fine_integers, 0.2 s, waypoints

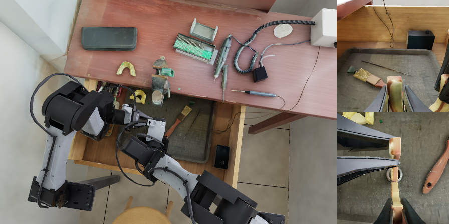R 236 53 -50, 51 15 -85, 5 -99 -14, 9. L 289 67 -54, 4 -98 -18, -100 -5 3, 17. Camera 146 -20 871, 20 3 -98, 15 -99 0
23584,5307,-5004,-28857,-128,-7902,867,28902,6670,-5369,13889,-12915,11318,1701

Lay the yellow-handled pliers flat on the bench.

24524,5319,-4925,-28818,-310,-8293,0,28851,6420,-5330,13370,-13651,11866,0
